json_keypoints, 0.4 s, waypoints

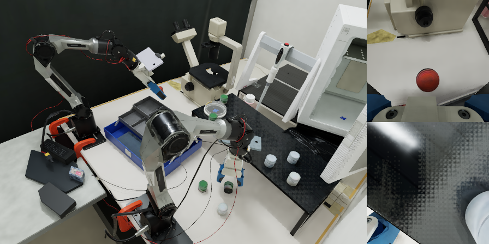R 285 -324 49, 17 7 -98, 61 -79 5, 58. L 340 207 122, 64 -18 -75, -20 -98 6, 30. Camera -255 -626 849, 50 54 -67, 77 -63 7
{"right": {"points": [264.6, -332.5, 166.5, 261.1, -293.1, 46.7, 308.4, -355.3, 50.4]}, "left": {"points": [264.2, 227.9, 211.9, 335.4, 182.1, 123.2, 345.4, 231.2, 120.1]}}

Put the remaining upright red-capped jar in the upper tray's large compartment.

{"right": {"points": [264.6, -332.7, 166.6, 261.1, -293.1, 46.8, 308.6, -355.8, 50.5]}, "left": {"points": [237.4, 98.4, 256.4, 293.8, 40.4, 167.1, 305.5, 56.6, 166.2]}}
